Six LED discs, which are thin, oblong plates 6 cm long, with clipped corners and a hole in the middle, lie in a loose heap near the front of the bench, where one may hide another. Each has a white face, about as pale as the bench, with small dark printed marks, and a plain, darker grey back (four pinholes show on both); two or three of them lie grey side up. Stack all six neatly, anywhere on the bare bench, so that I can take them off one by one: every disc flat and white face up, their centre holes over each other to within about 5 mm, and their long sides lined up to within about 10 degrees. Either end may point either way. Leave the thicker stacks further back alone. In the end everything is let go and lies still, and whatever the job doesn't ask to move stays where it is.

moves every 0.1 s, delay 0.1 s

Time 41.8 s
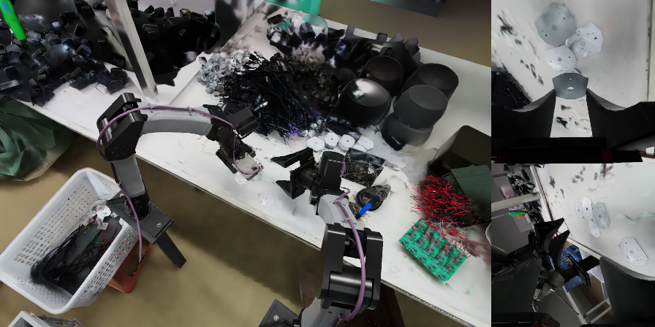C558 R526693369450545574521589460087 L494709386531595502426526438043

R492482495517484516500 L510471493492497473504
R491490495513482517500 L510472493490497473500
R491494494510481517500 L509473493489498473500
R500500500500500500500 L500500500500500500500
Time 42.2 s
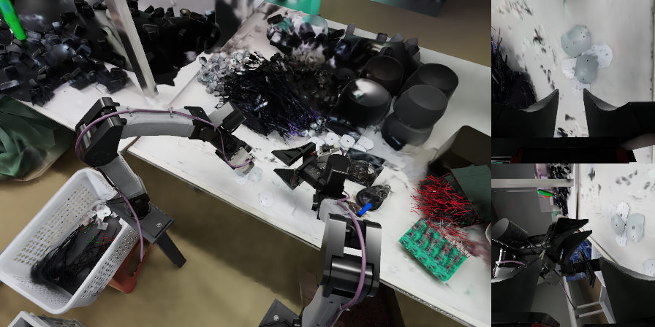C558 R524685372437517576514599490087 L498704384556583498438541433036

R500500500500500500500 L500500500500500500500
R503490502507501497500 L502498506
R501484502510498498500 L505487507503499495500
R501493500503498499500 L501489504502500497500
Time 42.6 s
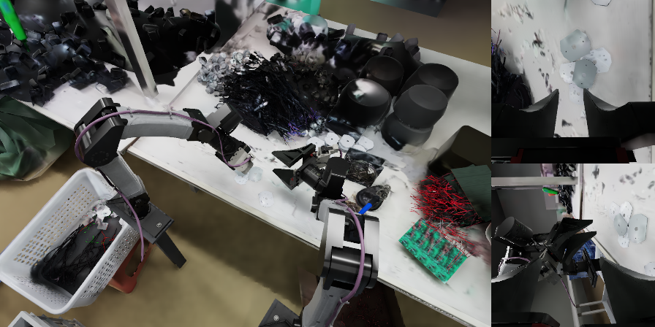C558 R524687372436515576511599489087 L498706383557582496439540432036

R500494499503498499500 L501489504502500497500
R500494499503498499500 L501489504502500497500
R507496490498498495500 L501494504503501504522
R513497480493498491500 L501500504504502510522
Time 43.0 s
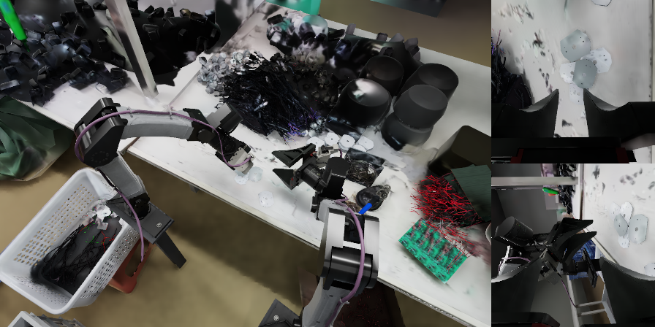C558 R524688372436517575511599487087 L497706383557582496438539432041

R517492474493497486500 L503503508506502515512
R521483474499496483500 L506506509507503518500
R522482477501495481500 L505508510508503519500
R523483480502495480500 L505508512508504519500
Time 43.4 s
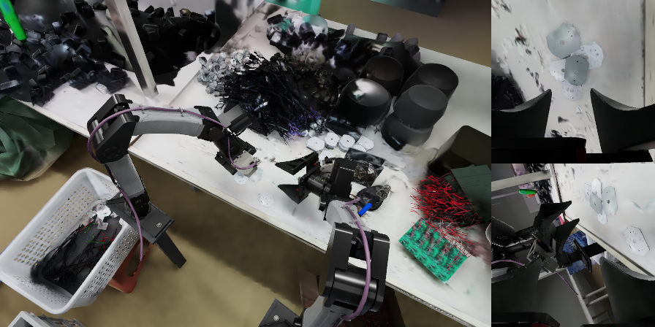C558 R528692361437539567518591464087 L496710383541591495431527433057

R523485483502496480500 L504506512508504518500
R522486487503496481500 L505505512508504516500
R520487491504497484500 L505502511507503513500
R516487498506497488500 L505499509506503508500
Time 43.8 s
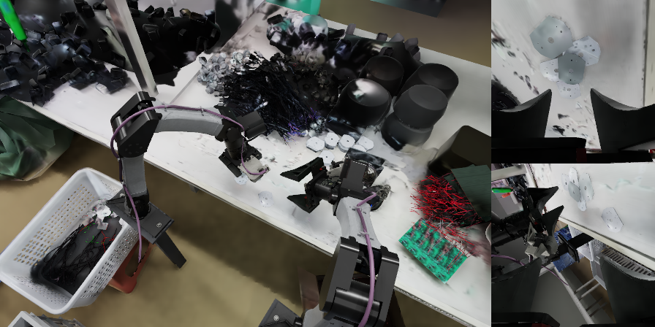C558 R533692352441554560531583455087 L496714384521598497424514436057

R514487498505498490500 L505498508505502506500
R512487497504498491500 L504498507505503506500
R512487497503499491500 L505500506504503507500
R512485498504499492500 L504501506504503507500
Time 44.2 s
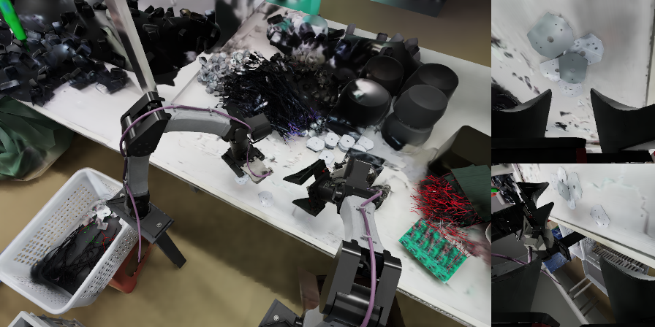C558 R536693349444561557538579453087 L496715385513599500423510437057

R512485499503499492500 L505500506504503506500
R512485498503499493500 L504499506504503506500
R512486499503499493500 L504499505503502505500
R510486501505499495500 L504498505503502504500
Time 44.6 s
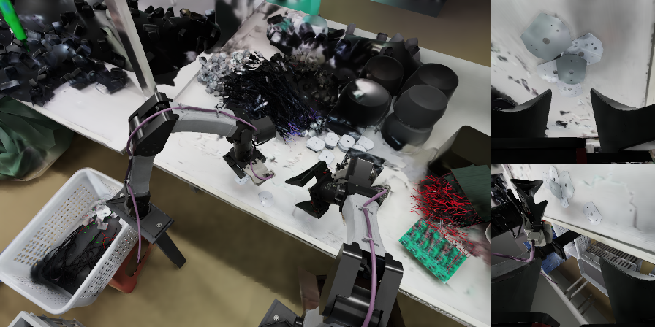C558 R537693347447566554542575450087 L496716385507600500421506438057

R508485503506499496500 L504497505503502502500
R506485504506499497500 L505496504503502501500
R505484504506499497500 L505496504502502501500
R505484504505499497500 L505496504
